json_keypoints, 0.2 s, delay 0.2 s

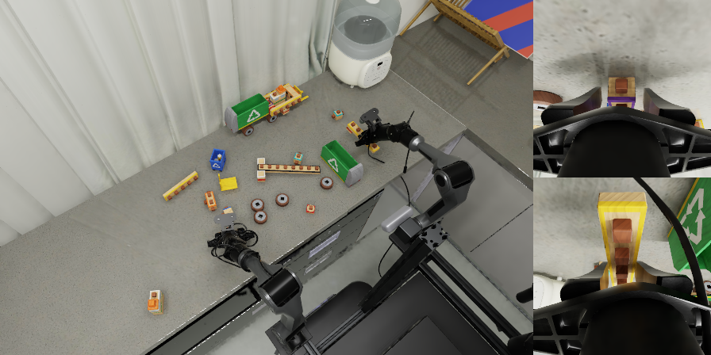R 394 -370 117, 62 -1 -78, 1 100 0, 31. L 383 282 26, 56 -25 -79, 40 92 -1, 52. Camera -135 486 1302, 43 -30 -85, -58 -81 0
{"right": {"points": [319.5, -368.5, 211.0, 393.6, -395.0, 116.9, 394.3, -344.2, 116.9]}, "left": {"points": [316.1, 312.1, 121.0, 397.5, 315.7, 25.8, 368.7, 249.3, 26.2]}}

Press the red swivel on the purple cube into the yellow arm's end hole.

{"right": {"points": [319.5, -368.5, 211.0, 393.7, -379.6, 116.8, 394.0, -359.6, 116.8]}, "left": {"points": [316.5, 311.5, 119.5, 396.9, 313.1, 24.1, 369.8, 250.9, 24.4]}}
